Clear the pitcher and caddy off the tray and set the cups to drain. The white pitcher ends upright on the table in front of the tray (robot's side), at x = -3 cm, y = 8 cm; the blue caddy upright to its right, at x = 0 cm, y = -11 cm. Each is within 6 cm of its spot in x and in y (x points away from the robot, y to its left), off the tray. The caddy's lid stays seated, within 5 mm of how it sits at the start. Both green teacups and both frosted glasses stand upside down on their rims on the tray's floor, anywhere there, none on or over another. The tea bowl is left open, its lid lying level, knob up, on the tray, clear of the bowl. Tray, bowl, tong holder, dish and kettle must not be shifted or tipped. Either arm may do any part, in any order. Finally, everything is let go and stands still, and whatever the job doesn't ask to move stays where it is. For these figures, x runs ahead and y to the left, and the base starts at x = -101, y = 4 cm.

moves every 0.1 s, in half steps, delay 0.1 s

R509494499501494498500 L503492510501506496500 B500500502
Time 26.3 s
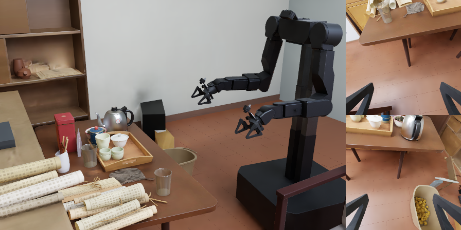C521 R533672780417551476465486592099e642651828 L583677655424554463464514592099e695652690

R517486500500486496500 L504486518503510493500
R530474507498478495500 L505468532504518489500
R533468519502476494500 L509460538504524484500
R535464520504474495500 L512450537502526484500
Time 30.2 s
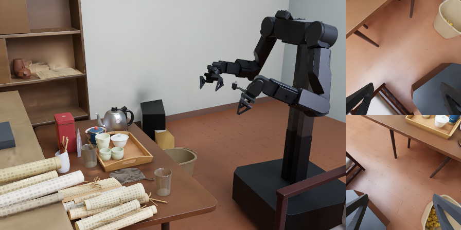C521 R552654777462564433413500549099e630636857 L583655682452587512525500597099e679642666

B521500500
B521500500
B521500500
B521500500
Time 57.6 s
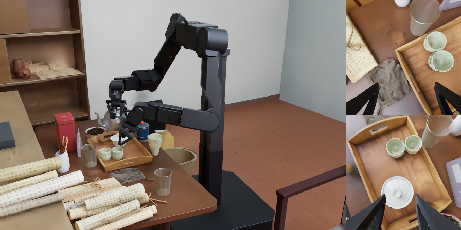C521 R425671692500586448400499498045e462635784 L440675633450587501501500600083e541646619

R510548512 L499500491
R513544511 L499500491
R515536510 L499500491
R515530506 L500498496
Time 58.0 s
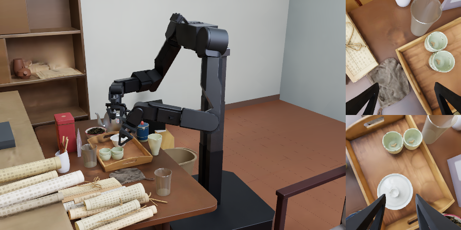C521 R424676694499586450400498499045e462635784 L440675632450587501500500600083e541646619

R516530504
R516532504
R518532504 Le498494489
R517530506 Le498494489
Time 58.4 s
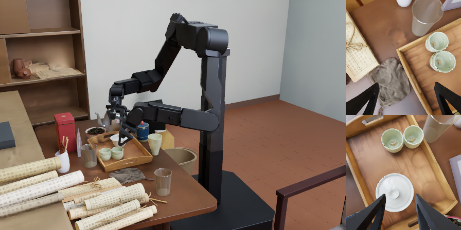C521 R424679693499586450400498499045e463635784 L440675632450587500499500600083e541646619

R515524506
R515518506
R514514503
R514514503 L501500496
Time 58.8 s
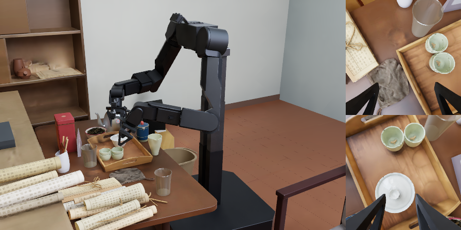C521 R424681694499586450400499499045e463636784 L440675632450587500499499600083e540645619

R514514503 L501500496
R513514505
R511512504
R506506502
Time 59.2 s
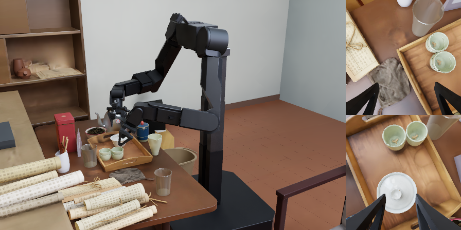C521 R426682694500587450400500499045e464636784 L440675632450587500499500600083e540645618

hold
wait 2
R504512500
R508522501
R514532503
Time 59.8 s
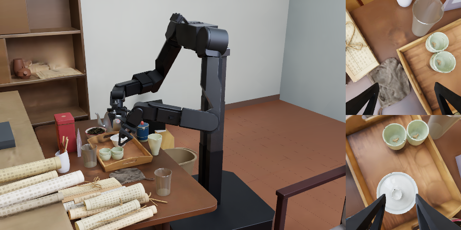C521 R426683694500587450400499499045e464636784 L440675632450587500499500600083e540645618

R511534504
R507534503
R504534501
R502530501
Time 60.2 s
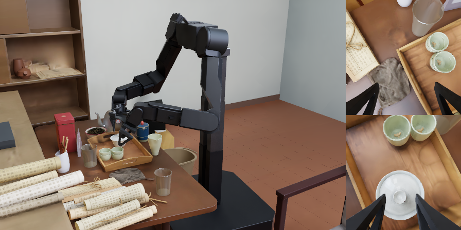C521 R428690694500587450400499498045e466637783 L440675632450587500499500600083e540645618

R502528501
R501516503
R501506503
R499500502500500500463
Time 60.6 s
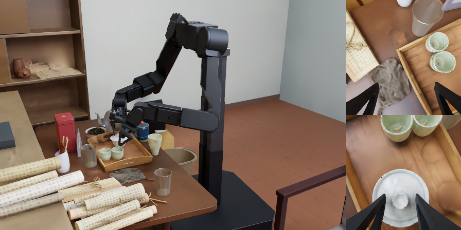C521 R428694694501587450400500499045e466638782 L440675632450587500499500600083e540645618

R499502502498500499463
R499502502500500500476
R499502504502502501486
R499504504500502500486
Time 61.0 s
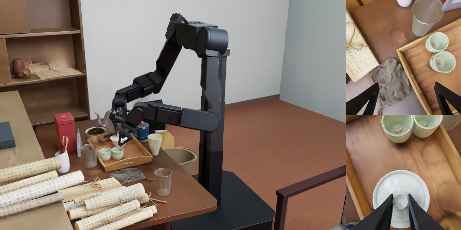C521 R428694694501586449400500498022e466638782 L440675632450587500499500600083e540645618

R499504504500500500486
R494488511502502501490
R489472519
R488448515499506502490
